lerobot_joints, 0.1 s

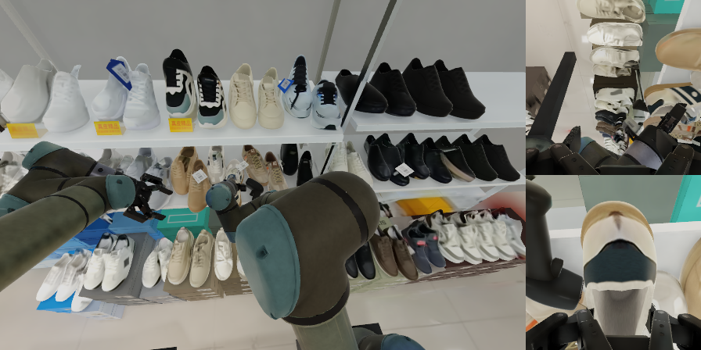R joints 119 -49 105 -185 -113 26, 622 71 89, 69 -6 -72, 8 100 0, 54. L joints 92 -88 119 -118 -134 96, 435 262 242, -3 -70 -72, 100 -4 0, 88. Camera 81 6 795, 64 -9 -76, -9 -100 4
{"right_j1.pos": 118.8, "right_j2.pos": -49.4, "right_j3.pos": 105.5, "right_j4.pos": -185.4, "right_j5.pos": -113.2, "right_j6.pos": 26.4, "right_grip.pos": 62, "left_j1.pos": 91.5, "left_j2.pos": -88.0, "left_j3.pos": 119.4, "left_j4.pos": -117.8, "left_j5.pos": -134.4, "left_j6.pos": 96.1, "left_grip.pos": 100}

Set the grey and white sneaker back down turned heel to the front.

{"right_j1.pos": 118.7, "right_j2.pos": -47.3, "right_j3.pos": 104.9, "right_j4.pos": -187.0, "right_j5.pos": -113.2, "right_j6.pos": 26.3, "right_grip.pos": 22, "left_j1.pos": 91.5, "left_j2.pos": -88.0, "left_j3.pos": 119.4, "left_j4.pos": -117.8, "left_j5.pos": -134.4, "left_j6.pos": 96.1, "left_grip.pos": 100}
